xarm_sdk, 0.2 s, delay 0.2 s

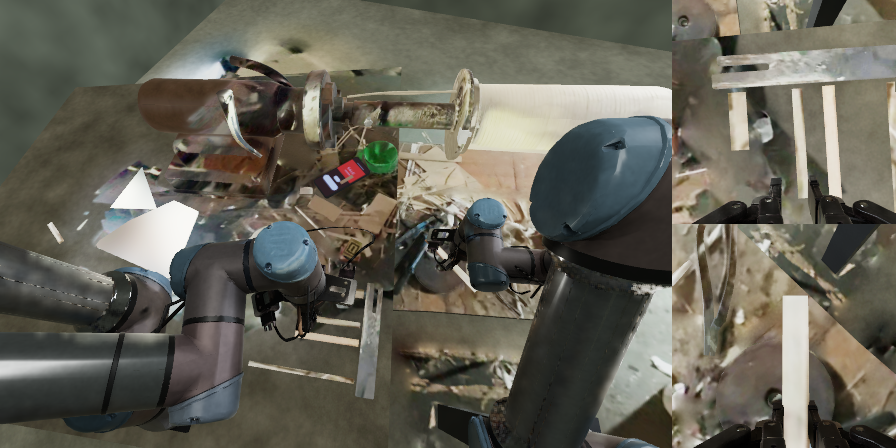R 441 -257 145, 1 0 -100, -72 70 0, 21. L 207 93 394, 0 0 -100, -100 7 0, 23. Camera 69 -20 1053, 45 13 -88, 14 -99 -8
right.set_servo_cartesian([440.7, -256.9, 145.2, -179.8, 0.3, -134.2])
right.set_gripper_position(206)
left.set_servo_cartesian([207.3, 92.6, 393.9, 180.0, -0.1, -94.0])
left.set_gripper_position(228)

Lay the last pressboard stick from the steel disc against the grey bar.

right.set_servo_cartesian([370.4, -228.2, 305.6, -179.9, 0.1, -122.6])
right.set_gripper_position(1)
left.set_servo_cartesian([260.9, 259.4, 427.8, 180.1, -0.2, -100.7])
